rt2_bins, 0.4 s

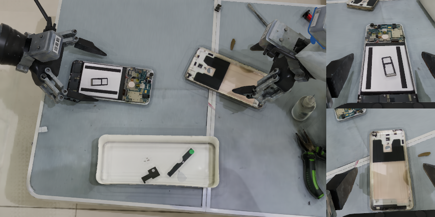R 517 -120 60, 22 58 -79, 93 -38 -1, 88. L 507 133 28, -7 -87 -50, -100 8 0, 89. Camera 147 19 872, 34 0 -94, 3 -100 1

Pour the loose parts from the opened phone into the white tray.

0 128 128 128 128 128 128 33 128 128 127 128 128 128 33
